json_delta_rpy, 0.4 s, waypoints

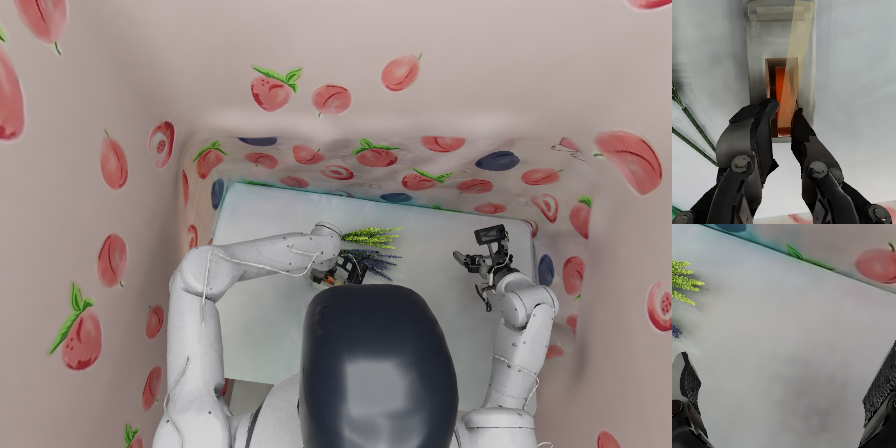R 459 -347 209, 78 22 -59, 27 -96 0, 121. L 413 67 68, -1 0 -100, -93 36 1, 9. Camera 69 34 1273, 39 0 -92, 2 -100 1

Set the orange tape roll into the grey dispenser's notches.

{"left": {"position": {"x": -0.4, "y": -0.3, "z": -2.5}, "rotation": {"roll": 0.1, "pitch": 0.1, "yaw": -0.2}, "grip": 0.00}}
